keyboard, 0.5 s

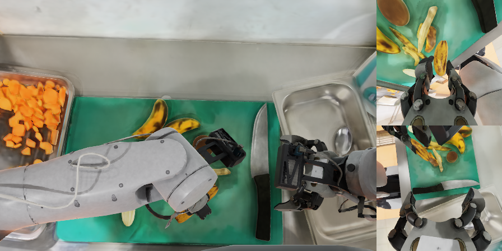R 165 850 146, -70 70 12, 17 0 99, 120. L 10 885 100, 11 99 -7, 65 -12 -75, 28. Camera 966, 0 96 27, 100 0 0

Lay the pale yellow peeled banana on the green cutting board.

R> d37 r6 w5 e1 j2 L> d32 f25 s2 i3 e5 j5 x6
